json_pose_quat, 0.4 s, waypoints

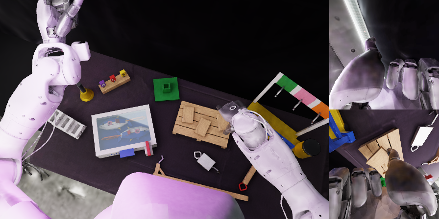R 521 -129 86, 4 -17 -99, -94 -34 2, 69, tips -61 -55 199, -59 -139 199, -27 -77 97, -7 -80 91, 11 -88 81. L 580 373 570, 71 -56 43, 64 76 -7, 97, tips -63 42 194, -66 156 194, -27 77 97, -6 80 92, 12 87 83. Camera 179 28 1032, 32 10 -94, 28 -96 0
{"right": {"position": [0.521, -0.129, 0.086], "rotation": [0.056, 0.817, -0.570, 0.065], "gripper": 0.069, "thumb": [-0.061, -0.055, 0.199], "index": [-0.059, -0.139, 0.199], "middle": [-0.027, -0.077, 0.097], "ring": [-0.007, -0.080, 0.091], "little": [0.011, -0.088, 0.081]}, "left": {"position": [0.580, 0.373, 0.570], "rotation": [0.787, 0.155, 0.512, -0.307], "gripper": 0.097, "thumb": [-0.063, 0.042, 0.194], "index": [-0.066, 0.156, 0.194], "middle": [-0.027, 0.077, 0.097], "ring": [-0.006, 0.080, 0.092], "little": [0.012, 0.087, 0.083]}}

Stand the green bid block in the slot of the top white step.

{"right": {"position": [0.487, -0.070, 0.110], "rotation": [-0.025, 0.821, -0.563, -0.093], "gripper": 0.025}, "left": {"position": [0.580, 0.373, 0.569], "rotation": [0.786, 0.155, 0.513, -0.307]}}
